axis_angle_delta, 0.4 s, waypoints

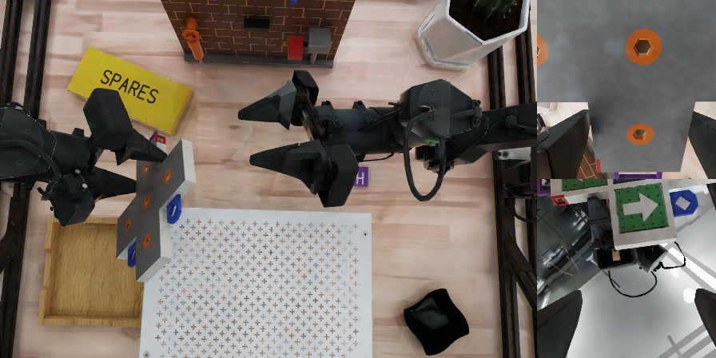R -1 7 290, -12 97 22, -78 -23 58, 75. L -36 148 219, -4 -74 -67, -51 59 -63, 61. Camera -116 -12 742, 14 0 -99, 3 -100 0

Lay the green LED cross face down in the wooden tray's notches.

right position: 4.7 -3.1 2.6; rotation: -0.60 0.13 -0.79 9.5; gripper: 7.6
left position: -3.1 4.9 -3.0; rotation: 0.29 -0.57 -0.77 31.1; gripper: 2.0
